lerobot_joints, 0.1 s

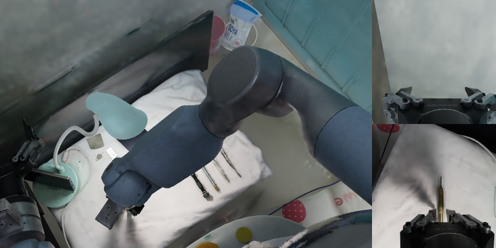R joints -1 92 -97 60 29 -31 -21, 349 93 90, 6 14 -99, 90 42 11, 20. L joints 73 -80 -31 -115 -8 25 5, 535 208 462, 95 -14 -29, -15 -99 -2, 104. Camera 127 49 1284, 26 -17 -95, -54 -84 0
{"right_j1.pos": -1.0, "right_j2.pos": 91.8, "right_j3.pos": -97.0, "right_j4.pos": 60.1, "right_j5.pos": 29.0, "right_j6.pos": -30.9, "right_j7.pos": -20.7, "right_grip.pos": 19, "left_j1.pos": 72.8, "left_j2.pos": -80.0, "left_j3.pos": -31.1, "left_j4.pos": -114.9, "left_j5.pos": -7.5, "left_j6.pos": 25.0, "left_j7.pos": 5.2, "left_grip.pos": 100}

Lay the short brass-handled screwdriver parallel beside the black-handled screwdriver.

{"right_j1.pos": -3.0, "right_j2.pos": 91.9, "right_j3.pos": -95.1, "right_j4.pos": 57.9, "right_j5.pos": 26.3, "right_j6.pos": -30.4, "right_j7.pos": -21.9, "right_grip.pos": 16, "left_j1.pos": 72.8, "left_j2.pos": -80.0, "left_j3.pos": -31.1, "left_j4.pos": -114.9, "left_j5.pos": -7.5, "left_j6.pos": 25.0, "left_j7.pos": 5.2, "left_grip.pos": 100}
